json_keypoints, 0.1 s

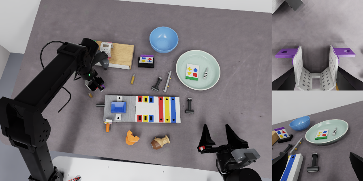R 239 -275 124, 97 18 -17, 13 -94 -30, 93. L 402 219 38, 0 0 -100, -69 -72 0, 52. Camera 144 5 763, 31 3 -95, 9 -100 0
{"right": {"points": [122.8, -296.9, 143.7, 231.9, -221.7, 140.6, 246.2, -328.1, 106.5]}, "left": {"points": [401.5, 218.9, 158.0, 377.2, 193.1, 37.8, 426.8, 245.2, 38.2]}}

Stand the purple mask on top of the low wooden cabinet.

{"right": {"points": [139.0, -279.2, 162.0, 249.1, -205.5, 162.5, 263.0, -311.9, 128.7]}, "left": {"points": [401.6, 219.1, 173.2, 392.0, 207.7, 53.2, 412.9, 230.1, 53.3]}}
